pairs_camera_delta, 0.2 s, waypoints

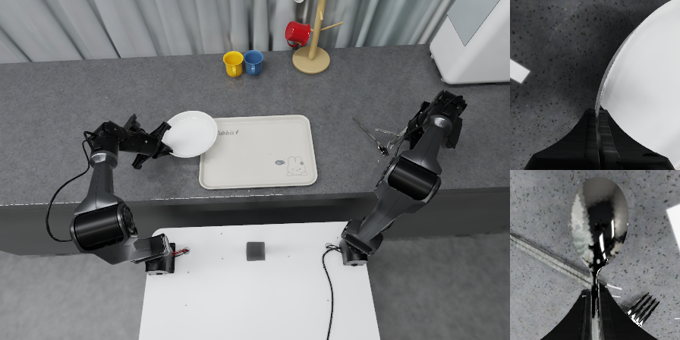R 486 -105 904, 12 23 97, -36 92 -17, 4. L -276 -63 904, 39 11 91, 63 -75 -18, 3. Camera 840, -2 -46 -89

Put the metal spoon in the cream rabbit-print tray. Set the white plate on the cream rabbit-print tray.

R: position x=-37 y=+1 z=+10 rotation rx=-1.3 ry=-6.5 rz=-10.7 grip=-4 | L: position x=+18 y=+2 z=+4 rotation rx=+0.7 ry=-1.1 rz=-0.8 grip=-3
